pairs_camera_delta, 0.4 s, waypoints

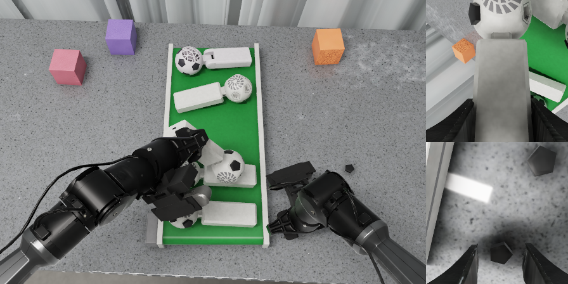R 170 169 836, -1 40 92, 94 -30 14, 37. L -38 0 706, 49 -30 82, -76 32 57, 44. Camera 850, -1 -42 -91

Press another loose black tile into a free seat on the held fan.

R: rotation rx=+0.0 ry=+0.1 rz=+0.3 grip=-24 | L: rotation rx=+0.0 ry=+0.0 rz=-0.1 grip=-44
